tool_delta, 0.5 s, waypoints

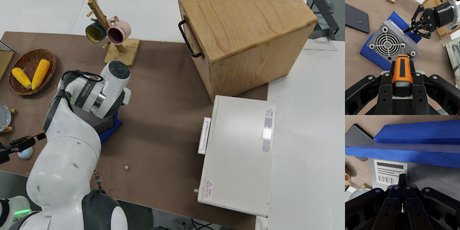R -484 809 371, -64 77 0, 44 36 -82, 0. L -634 705 223, 62 55 56, 77 -56 -30, 25. Camera 924, -17 92 35, 98 18 0

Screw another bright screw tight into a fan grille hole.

R495508508499499499499 L500499505500499500475
